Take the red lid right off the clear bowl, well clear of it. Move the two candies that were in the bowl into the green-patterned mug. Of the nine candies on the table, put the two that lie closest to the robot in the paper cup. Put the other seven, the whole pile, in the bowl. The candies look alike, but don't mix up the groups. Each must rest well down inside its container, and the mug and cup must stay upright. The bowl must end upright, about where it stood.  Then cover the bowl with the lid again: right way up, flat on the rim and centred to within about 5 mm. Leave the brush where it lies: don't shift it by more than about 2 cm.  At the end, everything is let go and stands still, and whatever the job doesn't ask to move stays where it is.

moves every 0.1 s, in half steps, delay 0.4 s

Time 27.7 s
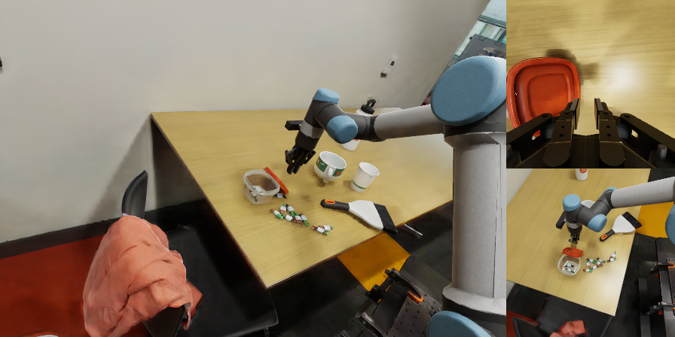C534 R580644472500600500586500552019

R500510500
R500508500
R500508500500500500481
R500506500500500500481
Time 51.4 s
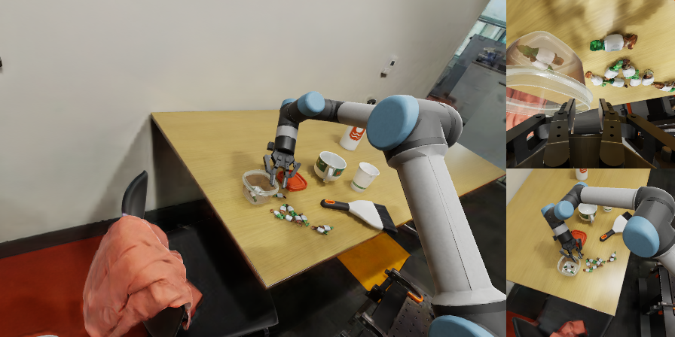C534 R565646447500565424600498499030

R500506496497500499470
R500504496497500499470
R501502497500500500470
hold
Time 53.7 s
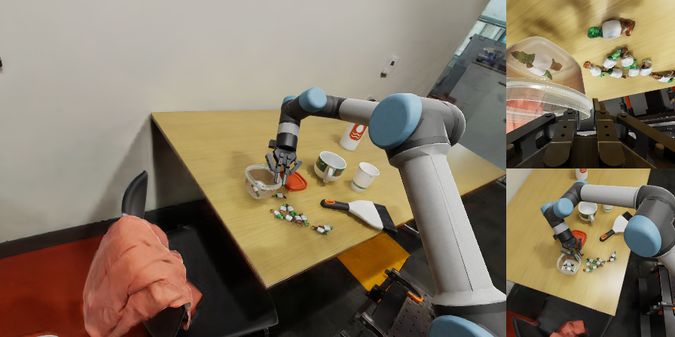C534 R566642446501563423600498499014

hold
hold
hold
hold
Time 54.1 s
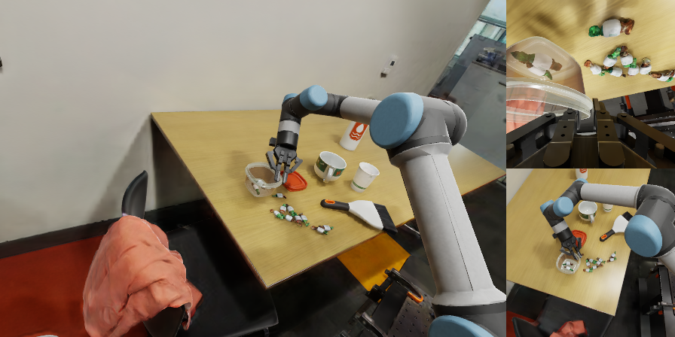C534 R566641447501564423600498499014

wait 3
R513490510
R526476522
R547458542512506493490
R563442561527514487490
R575432576540520482490
R582424584550524478490
R588420588555528476490
R591418589556530474490
R591416589558530473490
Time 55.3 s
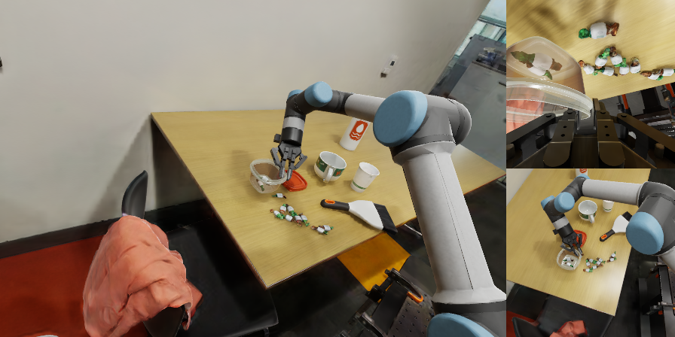C534 R569638450501566425600497498014

R591416589558530473490
R593416588558530473490
R593414588556530474490
R594414590556530474490
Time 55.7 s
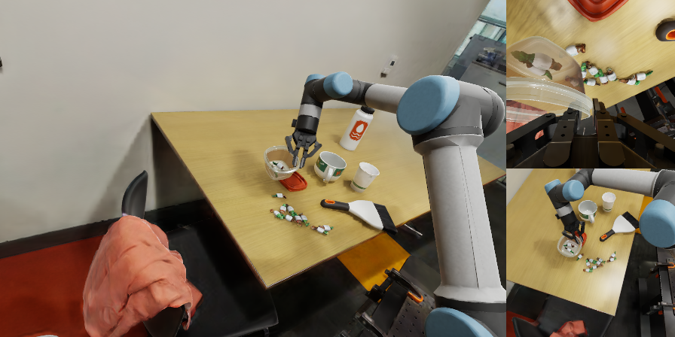C534 R580628461501581442598488485014

R594414590557530475490
R594414590559530475490
R594414590559530475490
R571432566544524481490
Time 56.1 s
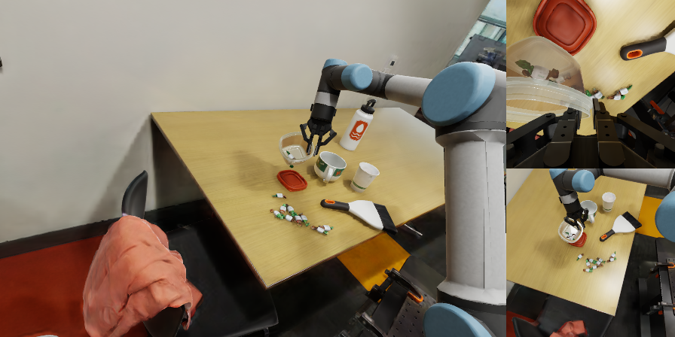C534 R591619471505592462594482470014

R550452545531516486490
R529470525518510491490
R516482513509506496490
R509490507
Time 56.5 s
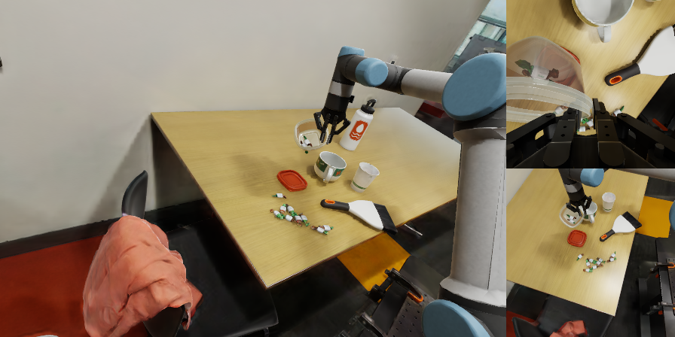C534 R601609482512598484587482455014

R506492504
R503494501
hold
hold
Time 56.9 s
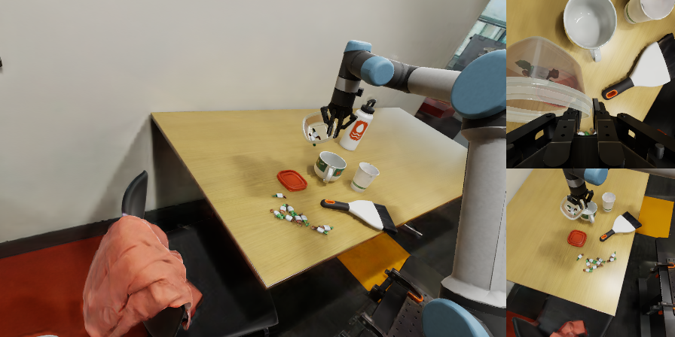C534 R606605486516598493584483448014

hold
hold
hold
hold
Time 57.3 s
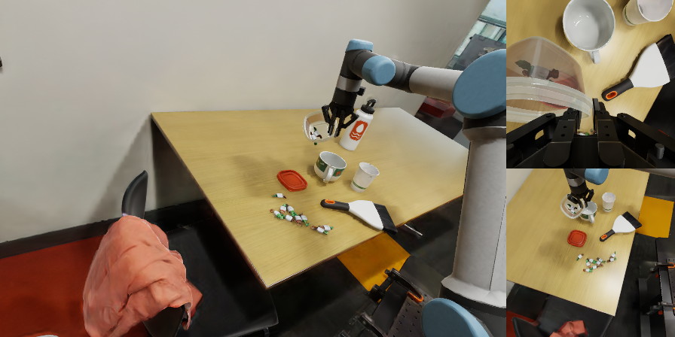C534 R606604487516599494583483447014

R516512509500506496490
R559534529507522486490
R618564554516546474490
R678590576526568462490
R718606584534584454490
R680588564528568461490
R674582554527566464490
R638566538521552472490
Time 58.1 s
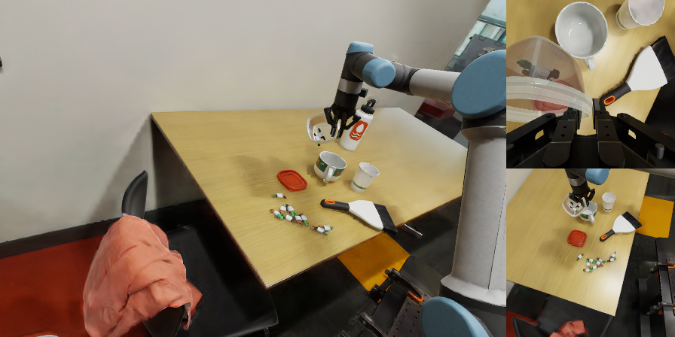C534 R612607489520598495578481440014

R598548526515536479490
R562534516510522487490
R533522508505512491490
R517516504503506497490
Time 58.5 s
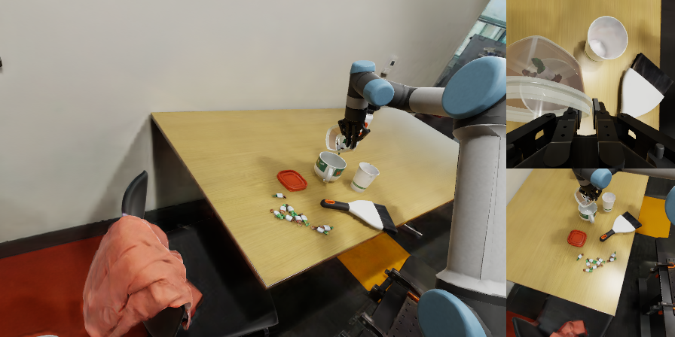C534 R635617498535594498553479418014

R509512501
R504510500
R503508501
R500506500
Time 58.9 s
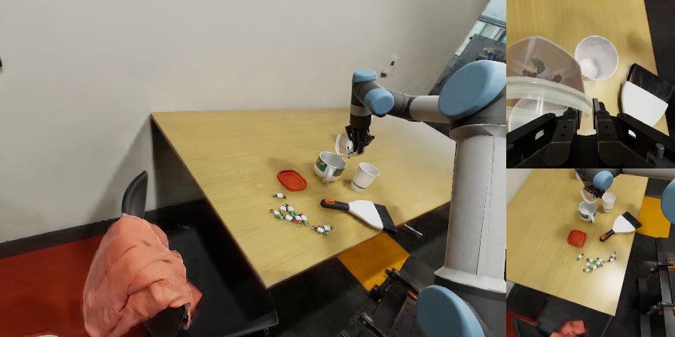C534 R644620500541591499541480411014

hold
hold
hold
hold
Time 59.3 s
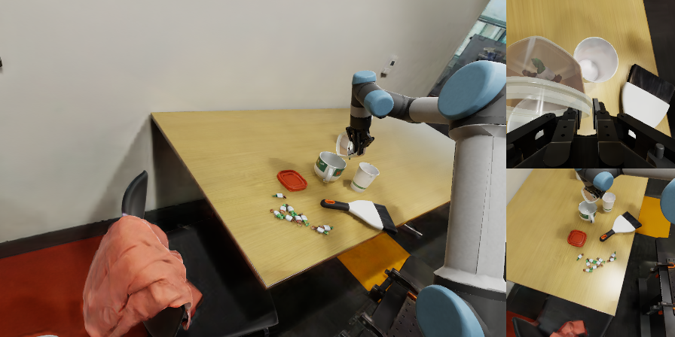C534 R645622500541591499540481410014

hold
R492504497504500488490
R484512493508500476490
R480516493510500470490
R475522491514500464490
R472524489517500461490
R472524489517500461490
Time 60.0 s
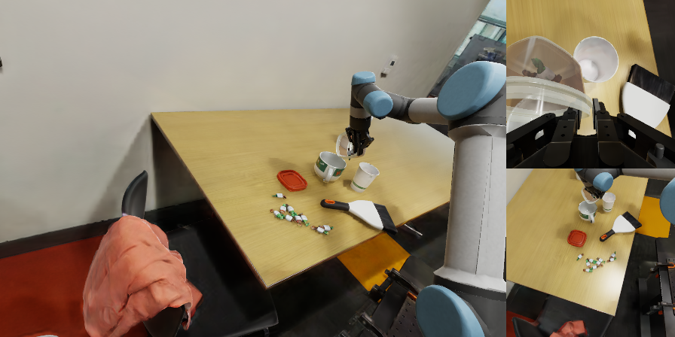C534 R645622500543590499540480410014

R470526488516500459490
R470526488517500457490
R470526488516500459490
R470526488518500458490
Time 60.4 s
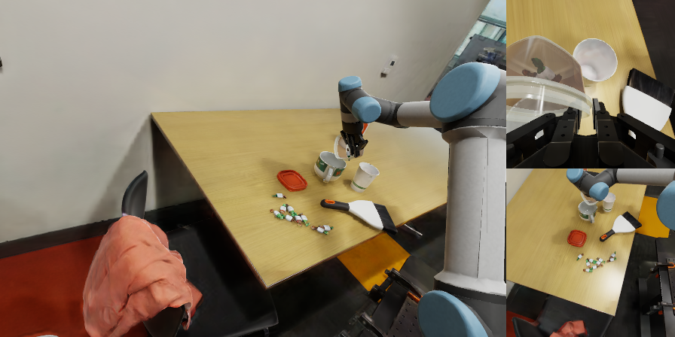C534 R643624499553585503537479410014

R467526487517498457490
R470524488516498459490
R468524489518498458490
R467524487517500457490
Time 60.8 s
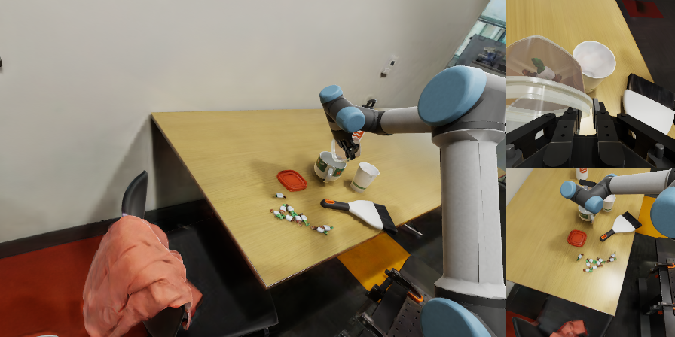C534 R639627498567574508534480408014

R470522488516500459490
R477518492512500470490
R483510496509500479490
R489504500505498490490
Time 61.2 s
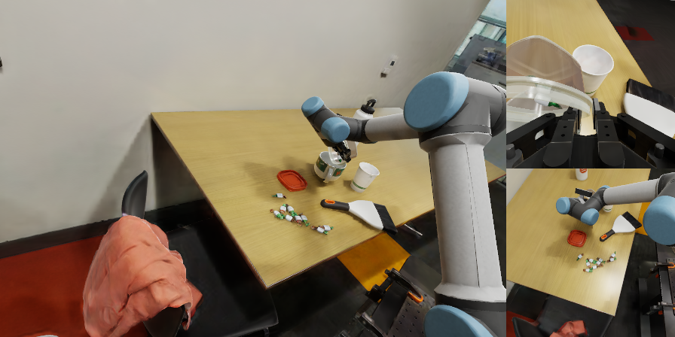C534 R635630496580559513530481407014

R494500500
R494498502
R496498501
hold
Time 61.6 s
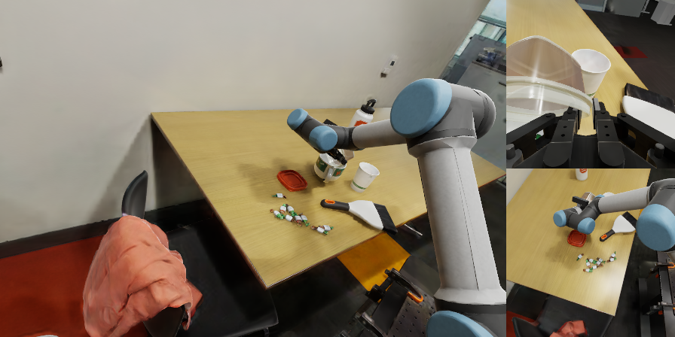C534 R633633495587547516527481406014

hold
R500480500
R500460500
R497444499492494512490
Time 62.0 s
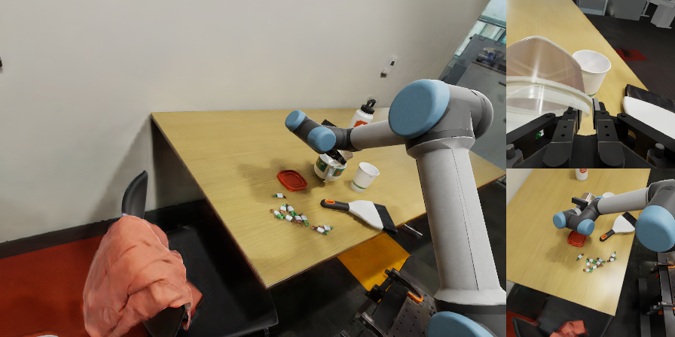C534 R632633495588545517528482406014

R493430498482488524490
R486426497473482536490
R478424494468476545490
R468428489465474548490
R460432486464472551490
R452438482464472551490
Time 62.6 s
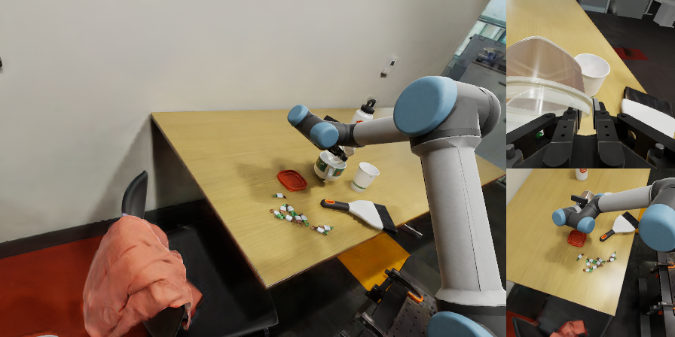C534 R631629495586547517529480406014

R447442480464472551490
R444444479464472551490
R440446479465472553490
R438446479465472553490
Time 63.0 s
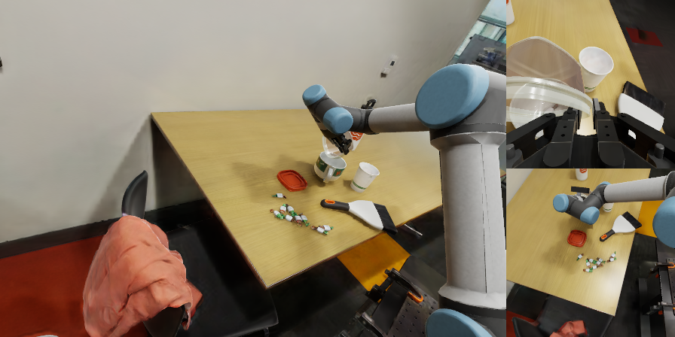C534 R628620494573567517544474414014

R437446477465472553490
R437444477465472553490
R435444478462472551490
R435444478462472551490
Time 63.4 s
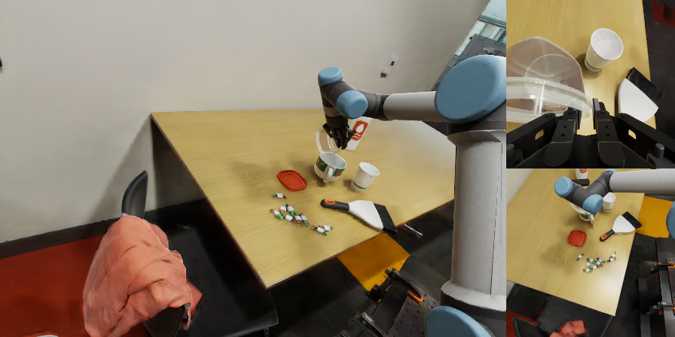C534 R622616492558581513557472423014

R435444478462472551490
R452454482473480541490
R468464489483486528490
R483472494491494516490
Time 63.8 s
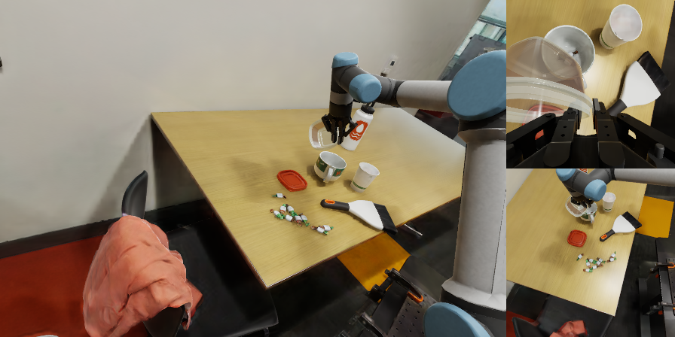C534 R614611489538592505572474435014

R493480498497498508490
R498484501
R501486502
R503488501
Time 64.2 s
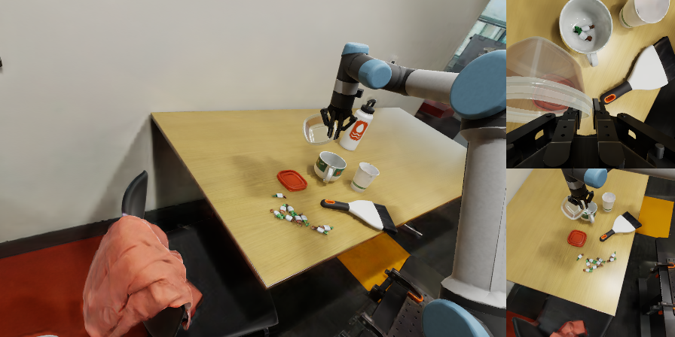C534 R607606487519598494583481447014

R503492501
R503494501
R500498500
hold
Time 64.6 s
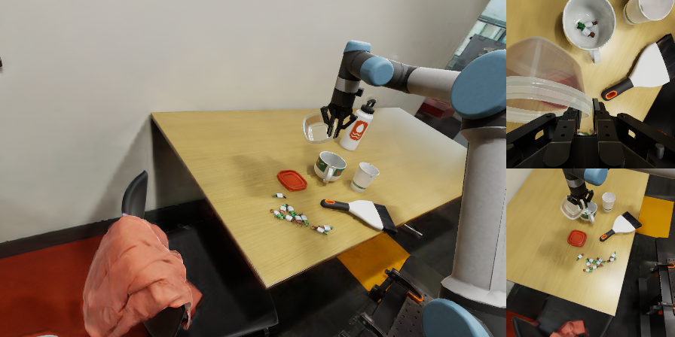C534 R606605486517598493583482448014

hold
hold
hold
hold
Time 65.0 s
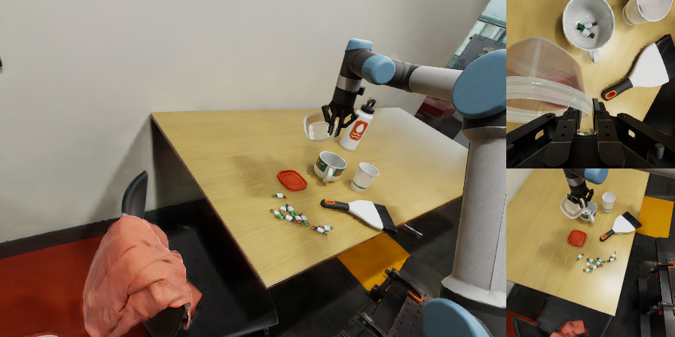C534 R606604486516598493583483448014

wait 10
R491514493494496502490
R463544476480486508490
R423586447456472515490
R381624411433456526490
R345650374411446537490
R369622392426456531490
R359622371418456537490
R356614359415460540490
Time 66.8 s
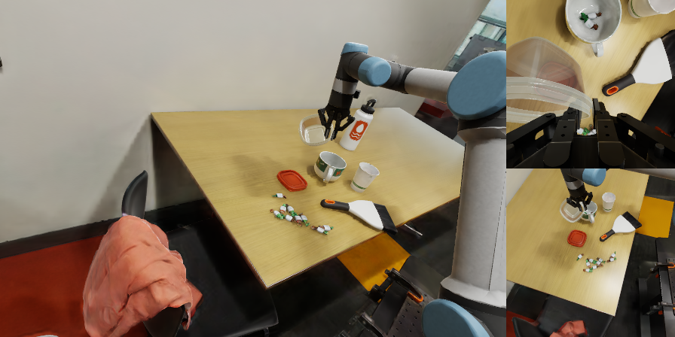C534 R604607485515598489585481451014

R353608350412464543490
R363594354417470541490
R392568384434478535490
R426542422456486524490
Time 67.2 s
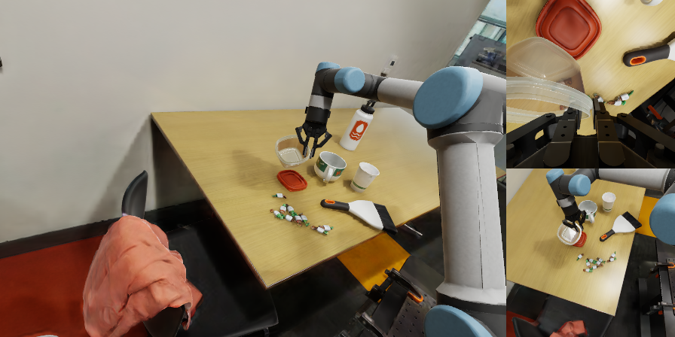C534 R586626470507590456596482478014

R456522455474492515490
R476510477486496508490
R488504492494498502490
R493500498
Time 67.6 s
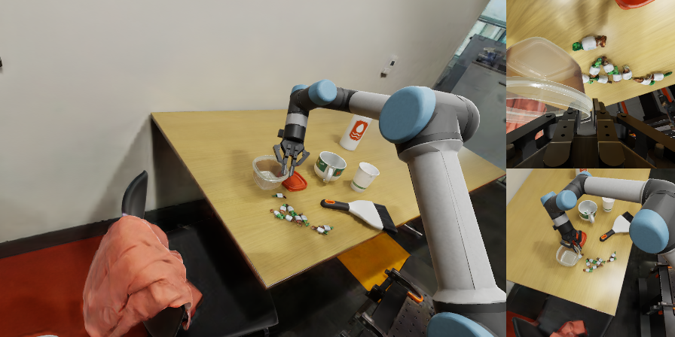C534 R570638453502571429600493496014

R496498501
hold
hold
hold
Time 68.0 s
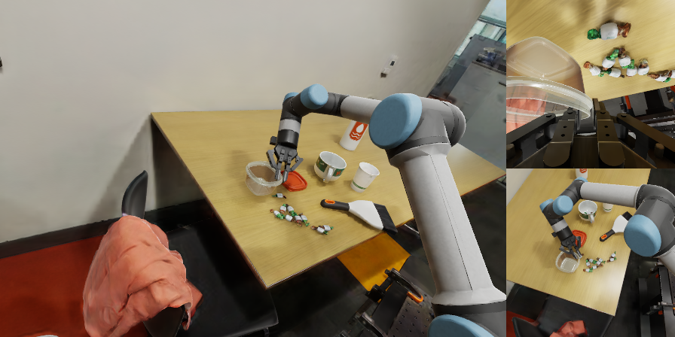C534 R566640448500564423600497498014

hold
hold
hold
R500512500
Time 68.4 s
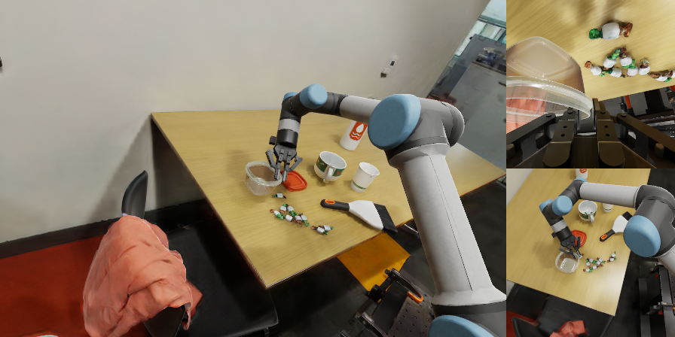C534 R565640449501564423600497499014

R500524500
R502534499
R501538497
R501538497
R501534497
R501532497
R501526497
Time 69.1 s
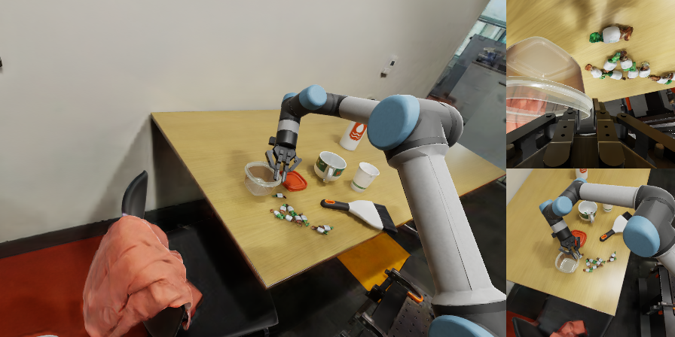C534 R565642449501565424600498499014

R503524497
R502518495
R502512495
R502508495
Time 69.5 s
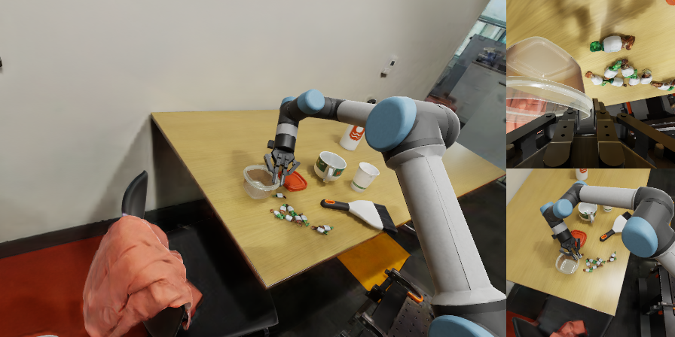C534 R565645449501565424600498499014

R503506497
R501506497498500501517
R501506497498500501517
R501504497498500501517
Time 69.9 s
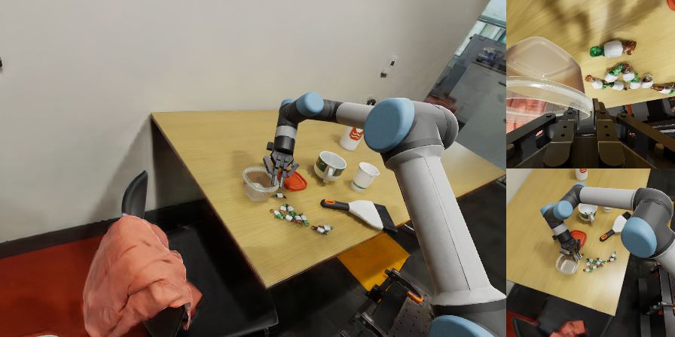C534 R565647449501565424600498499014

R501504497498500501517
R501502497498500501511
hold
R500488500
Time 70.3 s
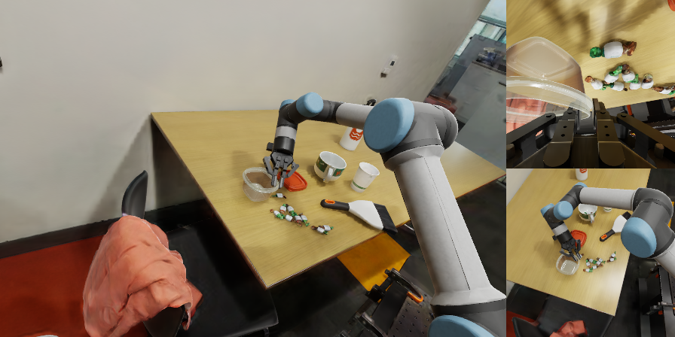C534 R565648449501565424600498499016

R500474500
R503456501
R503440501
R513434501506518498495
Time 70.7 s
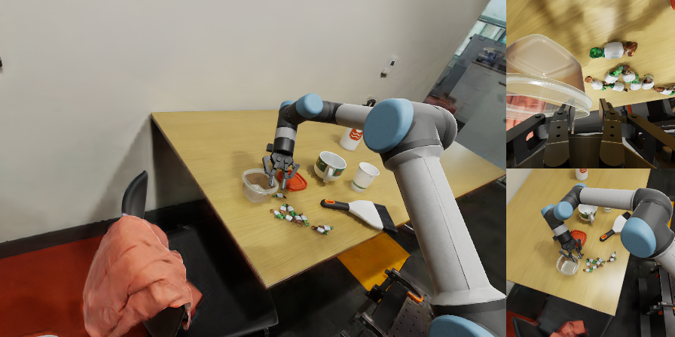C534 R565648448500564423600498499030

R525432497509534496495
R523446498509532496495
R516460498507526497490
R511474500506516498500
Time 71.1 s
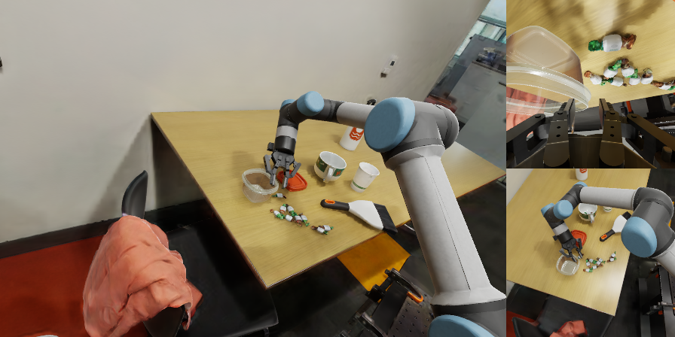C534 R566645448500563422600498499030

R505482502504508499500
R501488504
R500490504504502500504
R500490504504502500505
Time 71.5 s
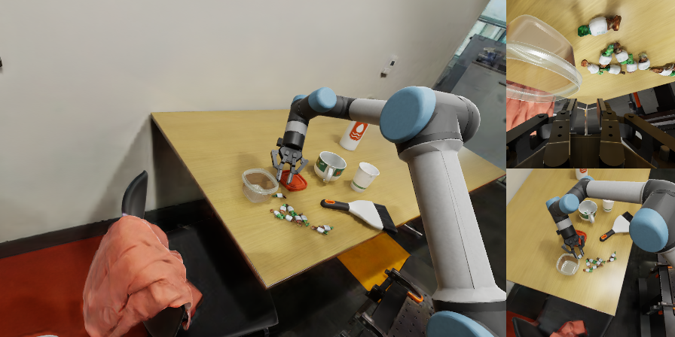C534 R568640447493565424599496488025

R499492503503500501505
R499496503502500499505
hold
hold
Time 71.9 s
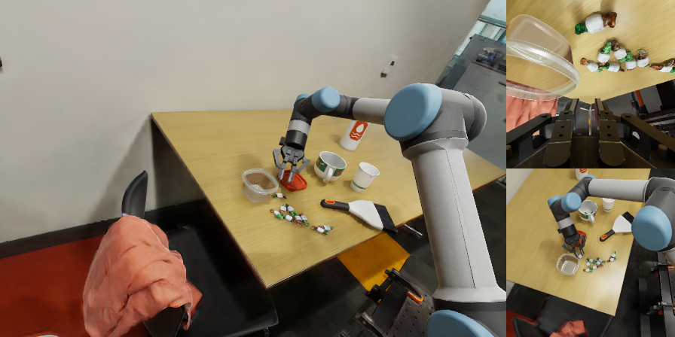C534 R569638447491566425599496484020

hold
hold
R503504501500502500500
R517508504502508499500
